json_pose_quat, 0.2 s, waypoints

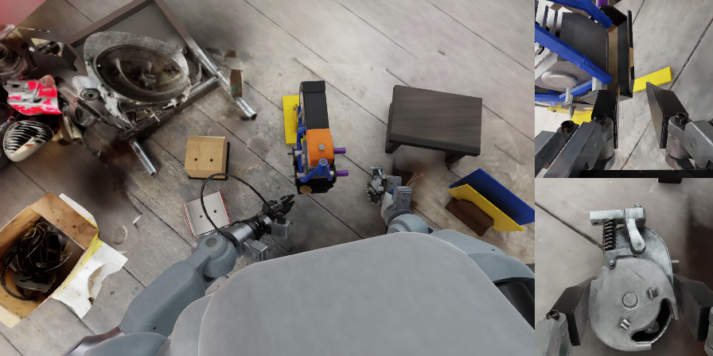R 293 -380 20, 60 -15 -79, -24 -97 0, 60. L 278 -78 159, 41 -75 -52, -70 12 -71, 22. Camera 102 32 1203, 24 -5 -97, -22 -98 0
{"right": {"position": [0.293, -0.380, 0.020], "rotation": [0.038, 0.938, -0.116, 0.323], "gripper": 0.060}, "left": {"position": [0.278, -0.078, 0.159], "rotation": [0.022, 0.451, -0.747, 0.488], "gripper": 0.022}}

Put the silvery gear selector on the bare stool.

{"right": {"position": [0.294, -0.380, 0.023], "rotation": [0.038, 0.938, -0.116, 0.325], "gripper": 0.019}, "left": {"gripper": 0.023}}
